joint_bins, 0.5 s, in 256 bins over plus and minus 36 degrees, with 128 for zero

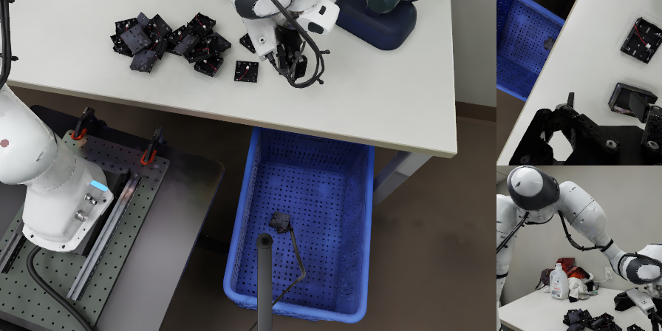R joints -24 18 -20 -122 8 139 3, 416 -398 104, 0 -1 -100, 80 60 -1, 78. Camera -152 -481 831, 37 12 -92, 30 -95 0

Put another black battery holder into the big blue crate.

150 141 147 143 127 127 112 224
